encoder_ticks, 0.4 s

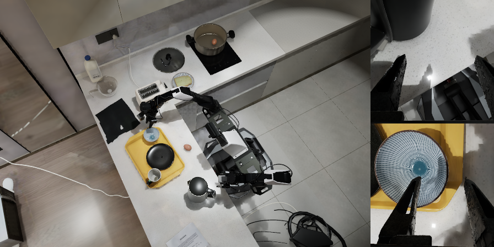R joints -11 105 -107 43 19 -3, 481 -356 111, 44 18 -88, 3 -98 -18, 46. L joints -30 53 -24 -8 1 -1, 245 218 117, 59 -46 -66, -44 -87 21, 73. Camera 661 593 1967, -20 -40 -89, -89 45 0
1926,3240,828,2539,2269,2010,46,1711,2647,1772,1963,2065,2041,73

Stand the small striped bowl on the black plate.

1941,3291,891,2439,2259,2020,40,1711,2647,1772,1963,2065,2041,73
